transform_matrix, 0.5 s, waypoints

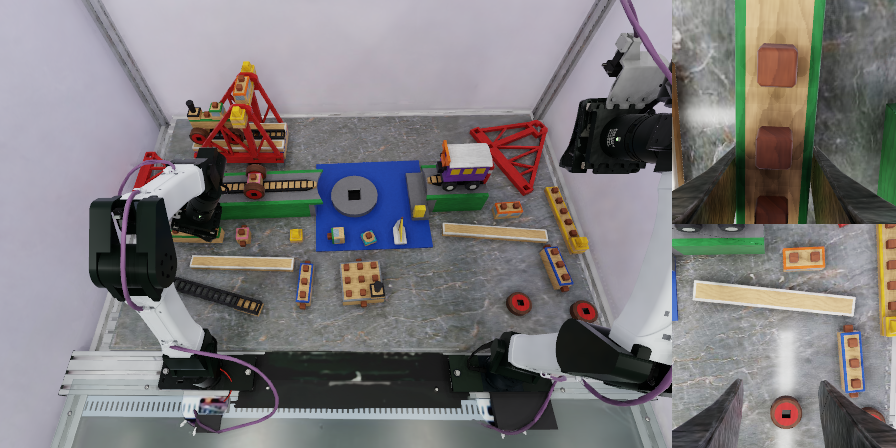R 274 -361 375, 70 -1 -71, -1 -100 0, 36. L 323 358 39, -1 49 -87, 100 0 -1, 32. Camera -110 4 850, 49 3 -87, 1 -100 -3
right matrix: 0.712 -0.012 0.702 0.274 -0.008 -1.000 -0.010 -0.361 0.702 0.002 -0.712 0.375; gripper: 0.036
left matrix: 0.001 1.000 -0.011 0.323 0.870 0.004 0.494 0.358 0.494 -0.010 -0.870 0.039; gripper: 0.032

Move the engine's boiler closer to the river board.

right matrix: 0.712 -0.012 0.702 0.274 -0.007 -1.000 -0.010 -0.361 0.702 0.002 -0.712 0.375
left matrix: -0.015 1.000 -0.009 0.325 0.870 0.017 0.493 0.360 0.493 0.000 -0.870 0.035; gripper: 0.017
